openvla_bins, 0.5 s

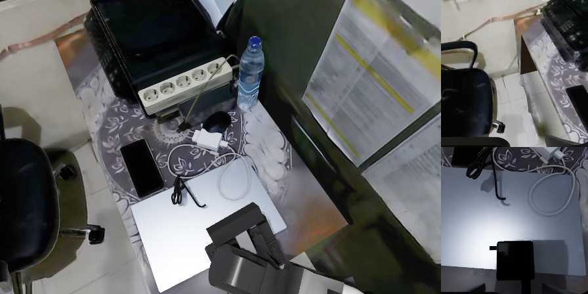R 48 230 570, -27 -9 96, 87 -45 20, 74. L -422 98 462, -19 -42 89, 97 -21 10, 74. Camera 699, 0 -42 -91

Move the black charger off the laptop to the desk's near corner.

127 128 138 128 127 128 253 128 128 128 128 128 128 255
